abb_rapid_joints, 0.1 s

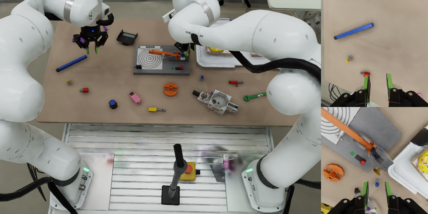R joints 37 10 -1 -105 -6 110 0, 482 -87 143, -2 -15 -99, 66 -75 10, 36. L joints -26 -8 13 -124 11 108 -36, 466 337 155, -12 19 -97, 33 -92 -22, 35. Camera -208 25 1051, 42 1 -91, 2 -100 0
T_ROB_R: MoveAbsJ [36.8,9.9,-0.6,-105.2,-5.5,110.4,-0.3], vmax, fine, tool0;
T_ROB_R: g_MoveTo 35.7;
T_ROB_L: MoveAbsJ [-25.5,-8.3,12.8,-124.1,11.0,108.3,-36.0], vmax, fine, tool0;
T_ROB_L: g_MoveTo 34.6;

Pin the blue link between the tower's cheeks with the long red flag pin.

T_ROB_R: MoveAbsJ [36.8,6.3,-1.6,-110.0,-5.9,111.8,8.6], vmax, fine, tool0;
T_ROB_R: g_MoveTo 35.6;
T_ROB_L: MoveAbsJ [-25.5,-4.8,13.5,-121.5,11.8,107.2,-29.6], vmax, fine, tool0;
